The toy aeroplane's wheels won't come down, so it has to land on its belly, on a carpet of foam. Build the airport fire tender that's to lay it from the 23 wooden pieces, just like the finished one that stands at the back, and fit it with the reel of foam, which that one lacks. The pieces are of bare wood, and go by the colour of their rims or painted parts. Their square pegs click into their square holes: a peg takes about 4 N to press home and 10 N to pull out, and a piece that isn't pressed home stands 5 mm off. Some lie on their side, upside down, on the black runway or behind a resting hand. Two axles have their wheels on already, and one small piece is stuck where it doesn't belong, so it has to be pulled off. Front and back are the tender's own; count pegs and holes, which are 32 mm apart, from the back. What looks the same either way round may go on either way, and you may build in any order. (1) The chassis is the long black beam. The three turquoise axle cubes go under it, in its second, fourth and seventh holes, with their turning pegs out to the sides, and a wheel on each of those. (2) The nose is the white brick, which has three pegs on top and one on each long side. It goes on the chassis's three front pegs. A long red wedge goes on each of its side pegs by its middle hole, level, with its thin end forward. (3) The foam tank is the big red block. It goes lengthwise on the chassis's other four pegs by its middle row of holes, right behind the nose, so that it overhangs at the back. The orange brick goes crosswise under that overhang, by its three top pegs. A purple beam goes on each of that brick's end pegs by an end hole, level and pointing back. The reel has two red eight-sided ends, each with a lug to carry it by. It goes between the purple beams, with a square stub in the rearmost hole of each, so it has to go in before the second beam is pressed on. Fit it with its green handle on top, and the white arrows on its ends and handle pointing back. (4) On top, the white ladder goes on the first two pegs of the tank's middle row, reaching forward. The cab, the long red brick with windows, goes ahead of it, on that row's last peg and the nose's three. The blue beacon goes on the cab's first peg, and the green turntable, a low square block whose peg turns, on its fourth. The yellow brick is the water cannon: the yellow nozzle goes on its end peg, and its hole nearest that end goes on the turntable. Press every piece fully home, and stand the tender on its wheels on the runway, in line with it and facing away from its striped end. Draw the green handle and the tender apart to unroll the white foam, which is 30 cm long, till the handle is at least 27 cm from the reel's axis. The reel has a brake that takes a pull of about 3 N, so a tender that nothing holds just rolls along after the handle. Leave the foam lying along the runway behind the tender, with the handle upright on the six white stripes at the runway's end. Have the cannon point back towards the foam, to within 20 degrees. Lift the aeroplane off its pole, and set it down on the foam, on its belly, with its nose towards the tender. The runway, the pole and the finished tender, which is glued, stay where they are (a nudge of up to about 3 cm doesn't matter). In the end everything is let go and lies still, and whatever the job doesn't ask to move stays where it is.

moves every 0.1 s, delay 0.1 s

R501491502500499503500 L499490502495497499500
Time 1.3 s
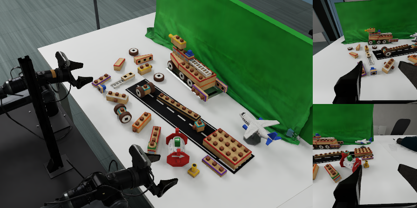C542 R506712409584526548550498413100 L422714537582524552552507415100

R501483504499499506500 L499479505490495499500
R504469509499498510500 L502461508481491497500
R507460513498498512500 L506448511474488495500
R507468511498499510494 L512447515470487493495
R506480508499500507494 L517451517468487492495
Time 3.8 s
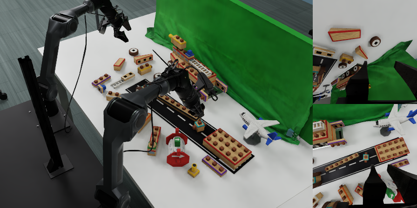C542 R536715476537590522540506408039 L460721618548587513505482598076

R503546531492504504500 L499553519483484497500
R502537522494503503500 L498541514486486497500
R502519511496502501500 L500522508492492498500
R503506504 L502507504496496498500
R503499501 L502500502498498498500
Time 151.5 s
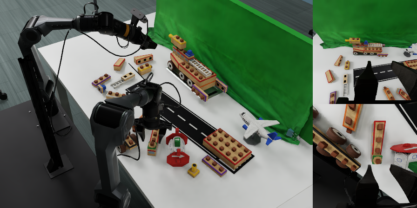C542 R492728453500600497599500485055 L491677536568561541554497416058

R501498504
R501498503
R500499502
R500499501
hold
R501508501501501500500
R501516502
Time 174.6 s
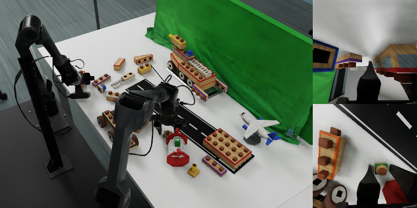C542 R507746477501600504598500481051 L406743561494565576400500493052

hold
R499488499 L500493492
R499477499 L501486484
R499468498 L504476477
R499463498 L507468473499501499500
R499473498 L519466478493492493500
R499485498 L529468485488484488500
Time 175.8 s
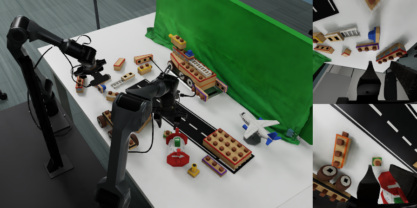C542 R507735477501600504598500481052 L426727552485583553420521444052

L558506521484457477500
L560507531485457475500
L561508538486457474500
L558508547488459474500
L556508553489460474500
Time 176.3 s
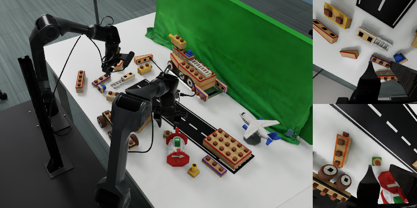C542 R507734477501600504598500481051 L446729563487595527469522408052

L551508559490461474500
L547507564491462474500
L539506566493465475500
L533505566494468476500
L524503556496474480500
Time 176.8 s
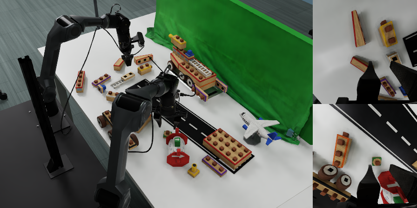C542 R507734477501600504598500481051 L463734589510599511531507405052

L518501547497480483500
L513500530499488489500
L510499517501493493500
L508498509502497496500
L508498508503498497500
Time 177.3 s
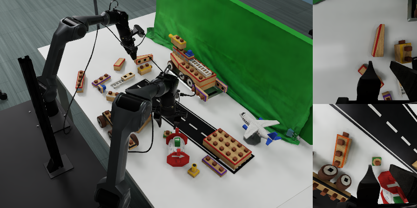C542 R507734477501600504598500481052 L465735599520598509547498412052

L508498508503498497500
L508498507503498497500
L506499506502499498500
L504499503
L502500501
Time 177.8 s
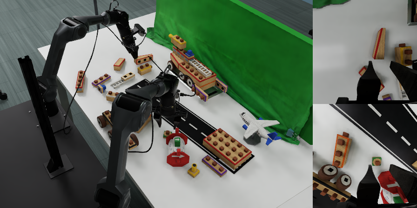C542 R507734477501600504598500481052 L467735601522597511548499413052

hold
hold
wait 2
L504509500
L506515500
L507518501500500499500
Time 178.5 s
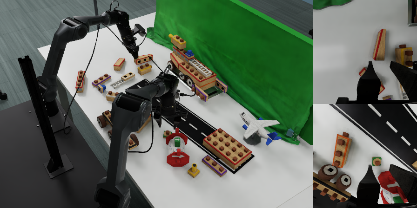C542 R507734477501600504598500481052 L468736601522597511548499413052

L505517501
L503515501
L501514499
L500513498
L500512498
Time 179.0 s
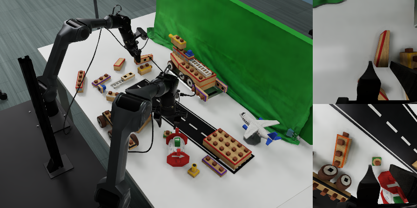C542 R507734477501600504598500481052 L470741603523596513549500413052

L501512498
L500512498
L499509498
L498506498
L498504498499501501460
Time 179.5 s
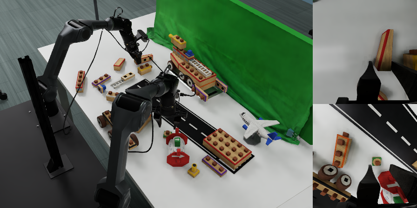C542 R507734477501600504598500481052 L471744603523596513549499413052

L498504497499501501460
L498503498499500501463
L498503498499500501470
L498503498499500501470
L498503498499500501470
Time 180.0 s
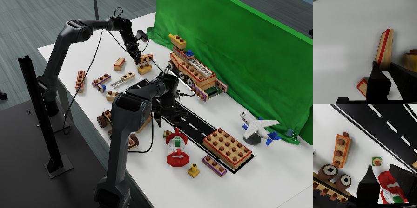C542 R507734477501600504598500481052 L471744603523596512549499413031

L498502498
L498502498
L498502498
L498502498
L498502499
L499502499
L499502499
L499502499
L499502499
hold
L499494500
L499488500
L500482500
L500476501
L501478503
L504480506503500497490
L505481509505499496490
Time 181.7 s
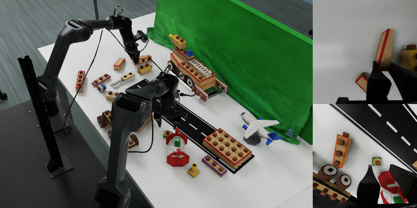C542 R507734477501600504598500481052 L469743600520598507548497412031

L506481509505499496490
L506482509505499496490
L506481509505499496490
L505483509504499496490
L504486507504500497490
L502492505503500498490
L501497503
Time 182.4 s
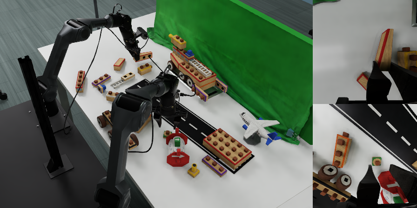C542 R507734477501600504598500481052 L470739602522597511548498413031

L500500502
hold
hold
hold
hold
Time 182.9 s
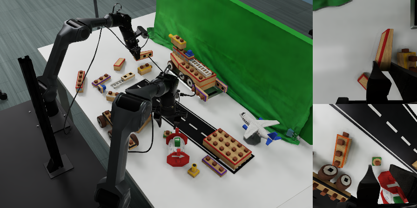C542 R507734477501600504598500481052 L471739603523597512549499413031

L507494495504505499490
L515486490508510497490
L527472480516518495490
L537462470522524492490
L541455460526528490490
L542451456527530489490
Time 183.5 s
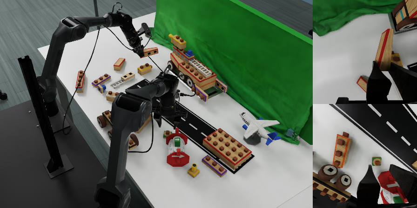C542 R507734477501600504598500481052 L478729596533591524531513406031

L537450452528529489490
L533451450528529489490
L526452446527528489490
L522452444527527488490
L517453441526526487490
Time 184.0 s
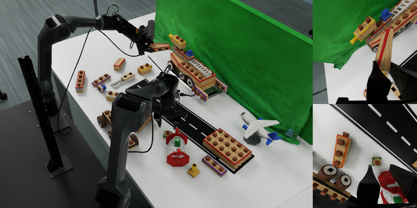C542 R507734477501600504598500481052 L492708576559572536497547412031

L513453439526525487490
L507454436526525486490
L503455434525525485490
L499462441522522486490
L496468449519518487490
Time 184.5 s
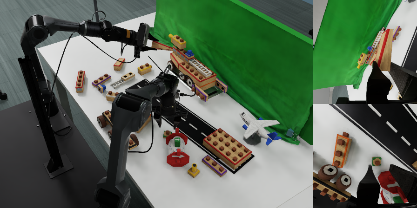C542 R507734477501600504598500481052 L496688551584545531481577440031

L496479466512511491490
L498488479507507495490
L497489479507507495490
L494487472509509493490
L486478456514514488490
